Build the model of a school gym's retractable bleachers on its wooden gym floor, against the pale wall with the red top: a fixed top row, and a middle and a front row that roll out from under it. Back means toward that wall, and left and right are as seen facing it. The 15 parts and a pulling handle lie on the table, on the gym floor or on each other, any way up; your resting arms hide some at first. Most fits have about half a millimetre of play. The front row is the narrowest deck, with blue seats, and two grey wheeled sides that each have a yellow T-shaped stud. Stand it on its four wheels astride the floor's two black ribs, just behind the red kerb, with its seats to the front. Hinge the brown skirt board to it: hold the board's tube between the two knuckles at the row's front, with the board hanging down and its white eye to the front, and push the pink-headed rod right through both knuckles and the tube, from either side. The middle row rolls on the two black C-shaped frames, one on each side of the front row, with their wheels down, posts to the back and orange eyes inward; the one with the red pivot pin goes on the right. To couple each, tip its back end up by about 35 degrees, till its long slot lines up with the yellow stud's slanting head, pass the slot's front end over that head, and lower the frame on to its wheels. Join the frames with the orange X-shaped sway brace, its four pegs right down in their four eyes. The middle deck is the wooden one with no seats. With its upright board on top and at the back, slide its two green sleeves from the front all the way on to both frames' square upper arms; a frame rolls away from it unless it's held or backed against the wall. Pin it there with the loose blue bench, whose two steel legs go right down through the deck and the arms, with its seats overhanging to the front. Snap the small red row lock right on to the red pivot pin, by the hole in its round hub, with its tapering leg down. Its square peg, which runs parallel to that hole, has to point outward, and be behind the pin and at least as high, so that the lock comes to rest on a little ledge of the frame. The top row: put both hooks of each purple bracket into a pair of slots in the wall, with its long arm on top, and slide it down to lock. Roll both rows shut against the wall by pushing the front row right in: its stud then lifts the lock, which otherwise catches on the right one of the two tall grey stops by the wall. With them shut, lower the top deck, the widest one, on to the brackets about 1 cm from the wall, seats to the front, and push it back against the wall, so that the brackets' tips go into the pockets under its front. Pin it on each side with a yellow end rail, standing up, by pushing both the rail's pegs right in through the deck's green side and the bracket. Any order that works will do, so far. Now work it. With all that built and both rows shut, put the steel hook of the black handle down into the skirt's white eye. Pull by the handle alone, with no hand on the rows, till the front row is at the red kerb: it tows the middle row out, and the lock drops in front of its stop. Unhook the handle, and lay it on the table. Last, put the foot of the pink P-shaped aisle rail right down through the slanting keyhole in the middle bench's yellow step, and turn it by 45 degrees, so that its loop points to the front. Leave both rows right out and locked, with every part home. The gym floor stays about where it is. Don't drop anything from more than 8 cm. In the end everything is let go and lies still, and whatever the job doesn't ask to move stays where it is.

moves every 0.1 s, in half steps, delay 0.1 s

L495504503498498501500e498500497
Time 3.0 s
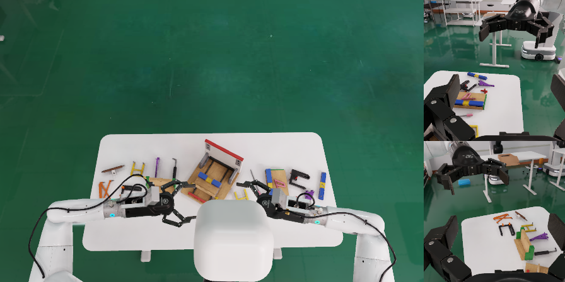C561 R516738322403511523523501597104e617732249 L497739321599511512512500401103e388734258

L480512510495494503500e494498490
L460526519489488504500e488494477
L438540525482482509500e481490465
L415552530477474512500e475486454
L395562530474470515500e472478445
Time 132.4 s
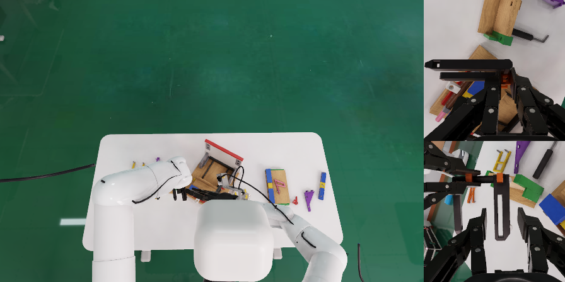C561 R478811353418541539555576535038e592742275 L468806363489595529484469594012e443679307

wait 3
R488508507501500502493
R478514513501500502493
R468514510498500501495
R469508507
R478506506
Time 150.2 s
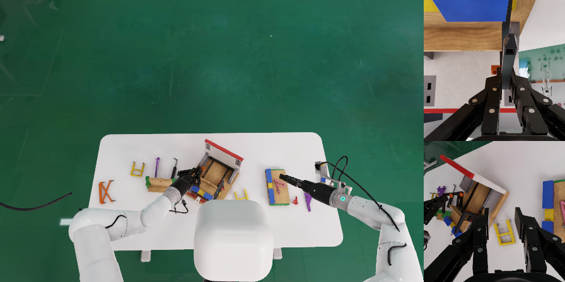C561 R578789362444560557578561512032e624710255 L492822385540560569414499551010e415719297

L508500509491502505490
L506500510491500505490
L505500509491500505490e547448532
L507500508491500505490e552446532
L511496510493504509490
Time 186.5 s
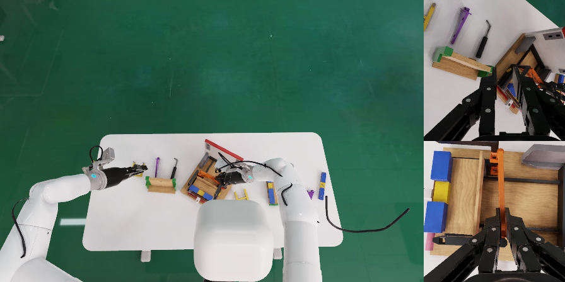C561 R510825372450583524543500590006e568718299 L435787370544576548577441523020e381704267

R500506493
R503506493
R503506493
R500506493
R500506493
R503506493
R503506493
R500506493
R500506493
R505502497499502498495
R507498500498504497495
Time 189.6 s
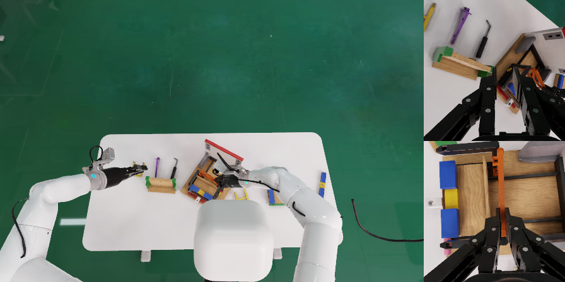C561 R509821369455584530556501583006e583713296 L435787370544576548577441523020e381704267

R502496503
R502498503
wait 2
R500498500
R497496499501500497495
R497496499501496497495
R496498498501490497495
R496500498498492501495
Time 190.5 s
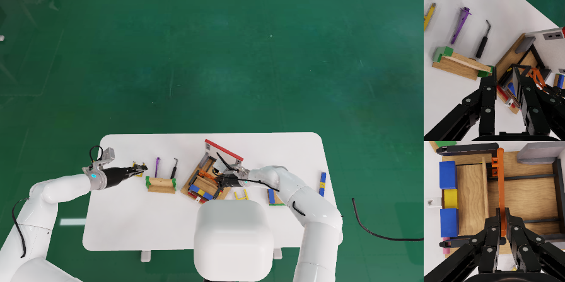C561 R509820370455584529554499584006e582712297 L435787370544576548577441523020e381704267

R494504494498492501495
R493504492
R490502492
R491502493
R492502495
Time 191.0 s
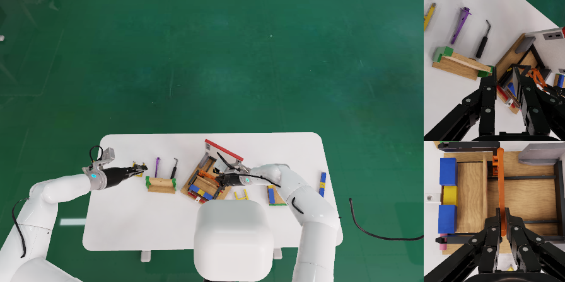C561 R510820370454584528551499586006e581713297 L435787370544576548577441523020e381704267

R492500495
R493500497
R496500498
hold
hold
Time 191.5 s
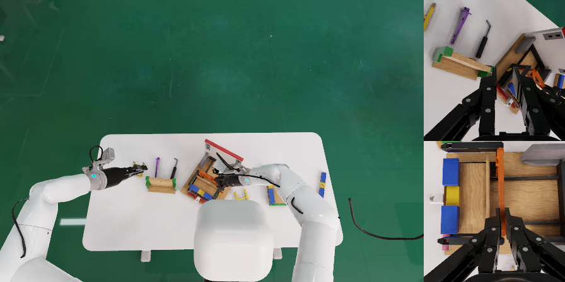C561 R509821369454584527551500586006e581713297 L435787370544576548577441523020e381704267

hold
R500502500
R500504500500504500495
R498506501
R503508501
R505508504
R504508502
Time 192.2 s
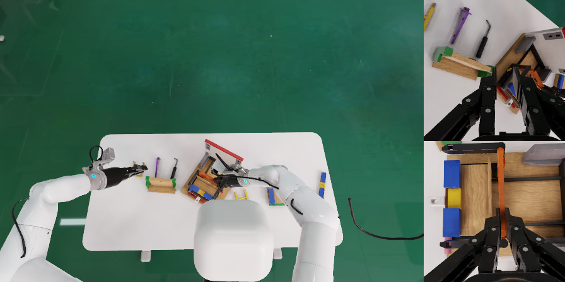C561 R508822368454584528552500585006e581713297 L435787370544576548577441523020e381704267

R504508502
R501508502
R501508502
R501508502
R501508502
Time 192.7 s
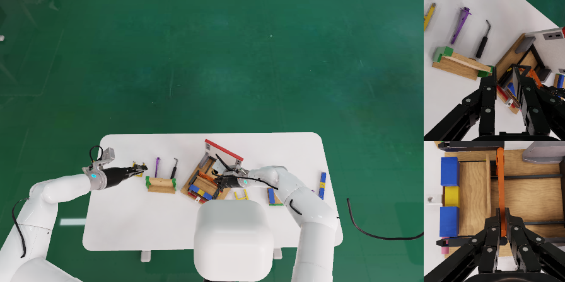C561 R508824369454585528552500585006e580715297 L435787370544576548577441523020e381704267

R501508502
R501508502
R501508502
R501506502
hold
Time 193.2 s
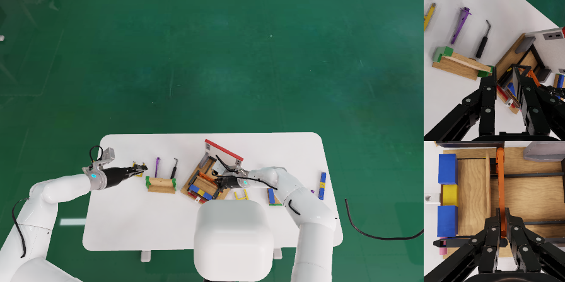C561 R508825369454584528552500585006e580716297 L435787370544576548577441523020e381704267

hold
hold
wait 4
R503502505
R505502509
R507502508
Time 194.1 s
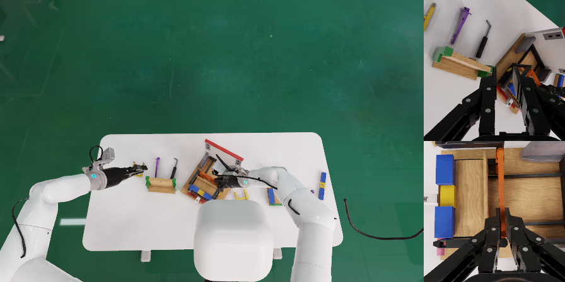C561 R509825370454584528552500585006e579716297 L435787370544576548577441523020e381704267

R505502509499498498495
R505502509
R504502507
hold
hold
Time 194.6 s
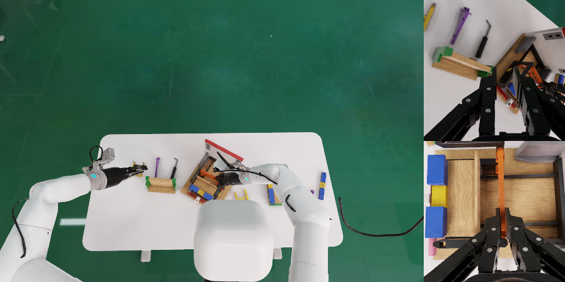C561 R510825372455585528552499586006e576717298 L435787370544576548577441523020e381704267

hold
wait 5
R501500497500498500515
R501500497500498500515
R502500499498500501512
R504496502
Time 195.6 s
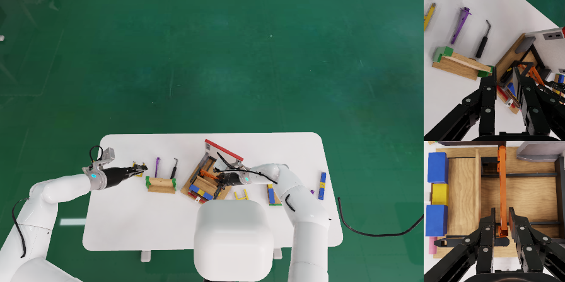C561 R510825372454585527551500586019e577716298 L435787370544576548577441523020e381704267

R510482497
R516468492
R537450492
R548440490
R545454497512490497500
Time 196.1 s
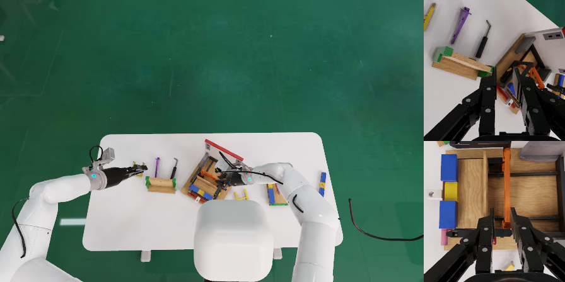C561 R513817368453585526550501586020e583713296 L435787370544576548577441523020e381704267

R536476502521480497500
R537494499523478496500
R539500495523478496500
R545502494525478495500
R551506493524478493500
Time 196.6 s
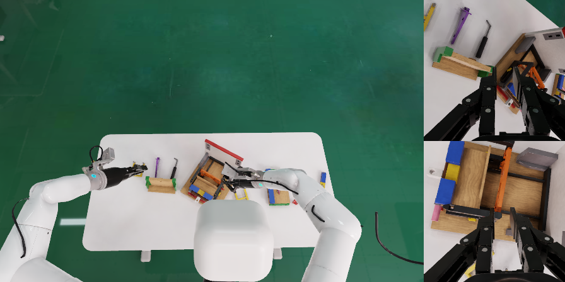C561 R519814367450580533530481593020e596712289 L435787370544576548577441523020e381704267

R558510491524478490500
R559512493526478489500
R560514492528480488500
R562516491527482486500
R565518487526480485500
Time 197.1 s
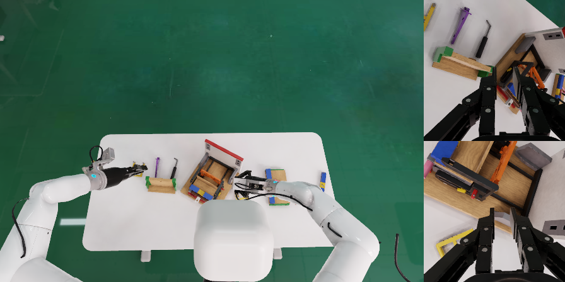C561 R530816364450576541506456589020e607716278 L435787370544576548577441523020e381704267

R566516489526482485500
R567520491525484483500
R567522488525482480500
R567522491524484478500
R568524490523486479500
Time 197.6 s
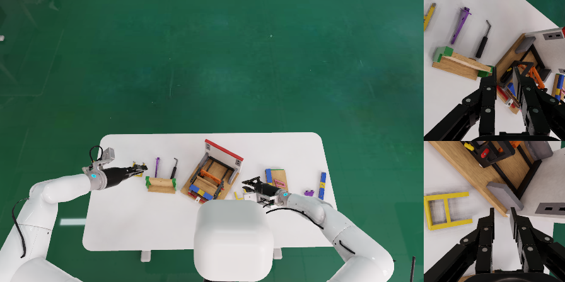C561 R544820363453573550482436575020e615719267 L435787370544576548577441523020e381704267

R568522490523484477500
R570524488522486475500
R570524488521484473500
R570526488521486473500
R573524489521488473500
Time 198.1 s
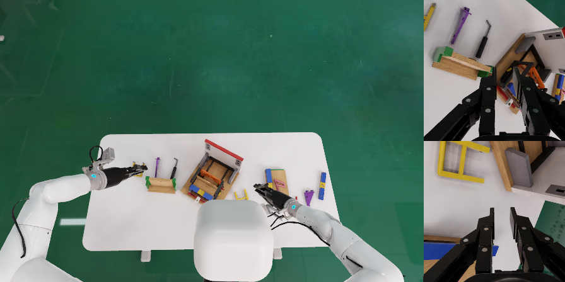C561 R559824361460570559456429555020e619721257 L435787370544576548577441523020e381704267

R573526486520486472500
R572526485518486471500
R571524486518488471500
R566520486516488472500
R561522482514488473500
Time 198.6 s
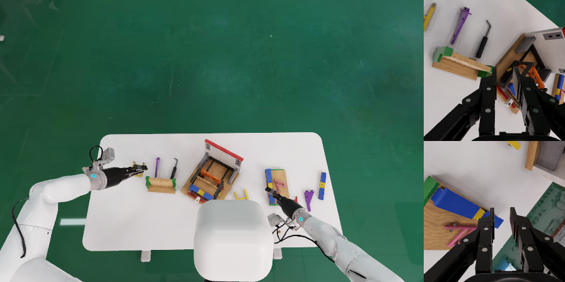C561 R573829359469568567433434535020e622723250 L435787370544576548577441523020e381704267

R557518482514490473500
R556518481514490473500
R558518477513490471500
R558520472510490471500
R559520467511490468500
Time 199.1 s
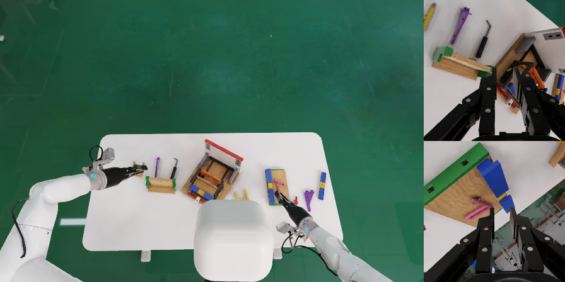C561 R584831356476564573416449517020e623725243 L435787370544576548577441523020e381704267

R559518467513490467500
R555520463511492468500
R551516465509492469500
R534512475504496484500
R530508480506496483500
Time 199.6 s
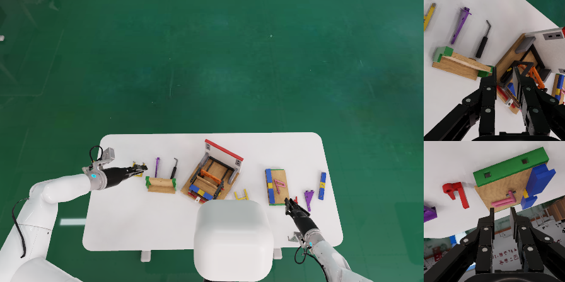C561 R596833349486561578404472504020e623727236 L435787370544576548577441523020e381704267

R535506481508494474500
R525512480504496484500
R518510483503498486500
R522506487504498484500
R517508485503500489500
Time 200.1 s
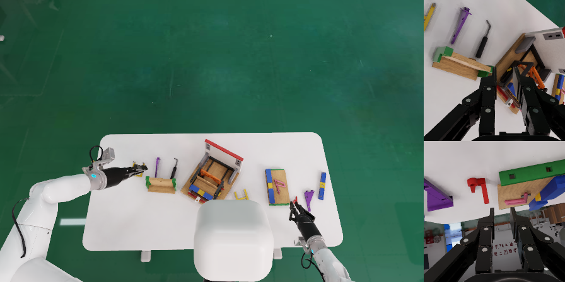C561 R601834346492558581401486500020e623728234 L435787370544576548577441523020e381704267

R516508488504498488500
R516508488503498486500
R517510490504500484500
R515510494506502483500
R506510494503502489500
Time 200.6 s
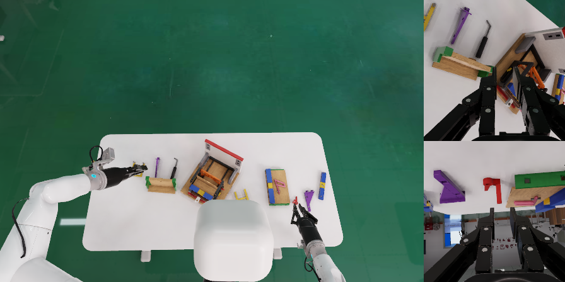C561 R605835344499555584400499499020e621731233 L435787370544576548577441523020e381704267

R501508495
hold
R504502500
R504502500
R504502500
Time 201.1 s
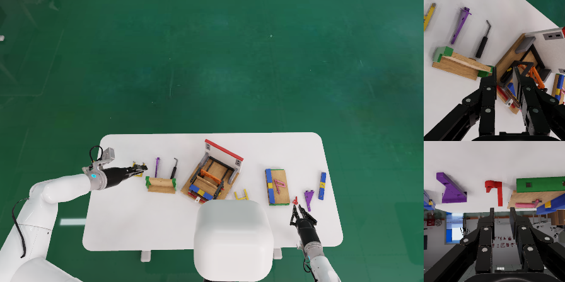C561 R604836343500555583400500500020e620733232 L435787370544576548577441523020e381704267

R504500500
R504500500
hold
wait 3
R501514521
R500528542
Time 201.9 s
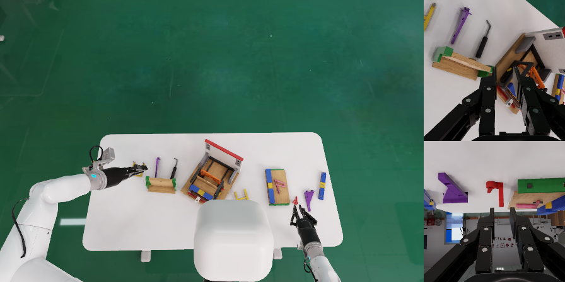C561 R606837344501556583400501500020e620734233 L435787370544576548577441523020e381704267

R489524548
R484516544
R490512529
R490508522
R491508517
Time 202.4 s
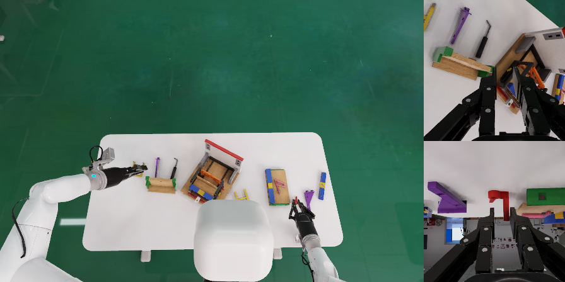C561 R605842352501555583400501500020e616738238 L435787370544576548577441523020e381704267

R493506516
R492504510
R492504507
R495504503502500499480
R494502501502500499480
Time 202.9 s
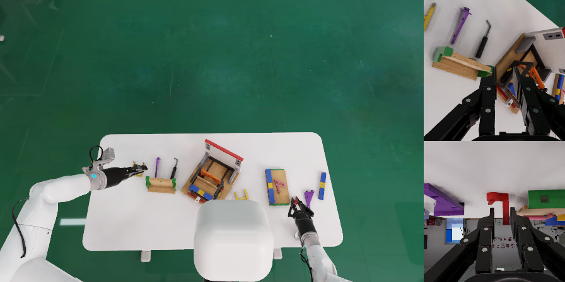C561 R605843354501554584400501500008e615740239 L435787370544576548577441523020e381704267

R493502500500498500490
R495502499498500501494
R496502498498500501494
R497502499499500503494
R499490498
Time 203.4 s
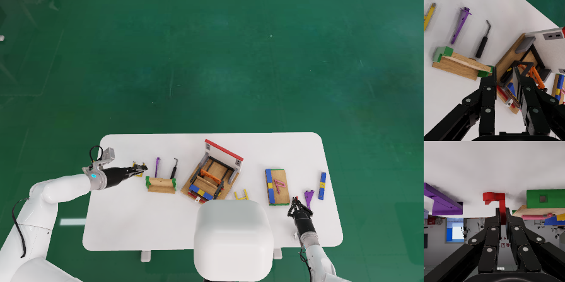C561 R604843354500555584400501500006e616739239 L435787370544576548577441523020e381704267

R502478499
R504458502
R508444505
R510460506
R512480504
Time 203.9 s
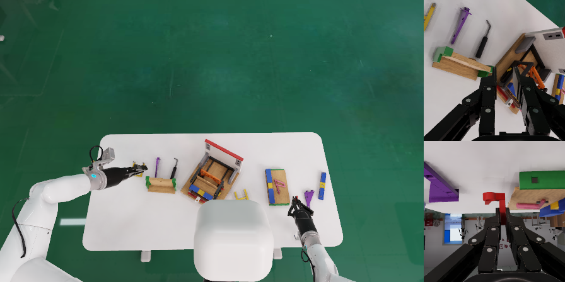C561 R604836354500555583400501499006e618735238 L435787370544576548577441523020e381704267

R505492504
R501494506
R503494505
R502494503
R502496503
R501496502
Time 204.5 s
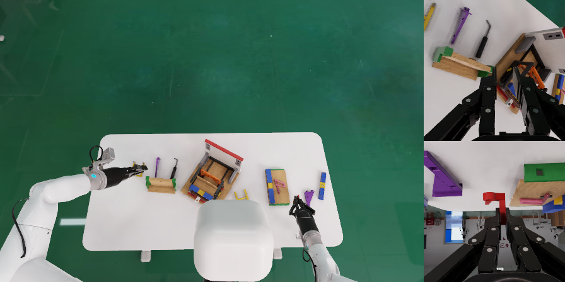C561 R604835354500555583400501500006e619733238 L435787370544576548577441523020e381704267

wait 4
R499488505496498505495 L496494489491500496500
R494474510493496511495 L489488478484498493500
R493462516490500522495 L482474466479496489500
R491462520485504530495 L475466454475496485500
R485468518483508531495 L478468464477496488500
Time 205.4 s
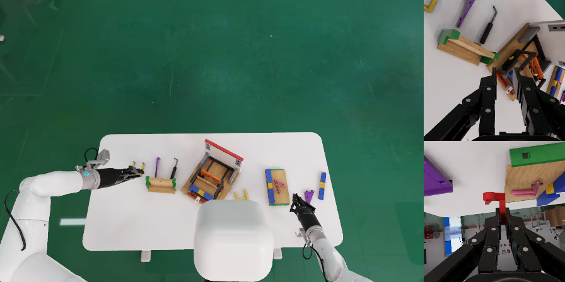C561 R601830356490562578402481502006e623726240 L429784360549580535571440536020e384701272

R481470518486510532495 L491474477482496490500
R470474516487512533495 L501484490491500493500
R470482509486512532495 L502494499
R463482508486514532495 L505498501
R462480511488516530495 L502498499
